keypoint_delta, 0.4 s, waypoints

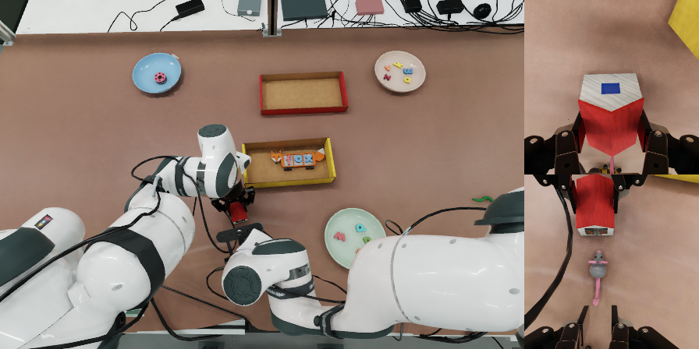R -57 866 47, -4 97 23, 97 -1 23, 27. L -101 902 184, 9 93 -36, 97 0 25, 52. Camera 938, -2 94 33, 100 2 0

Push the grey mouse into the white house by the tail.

R492533501494499499503499501 L500500500462500490538500510
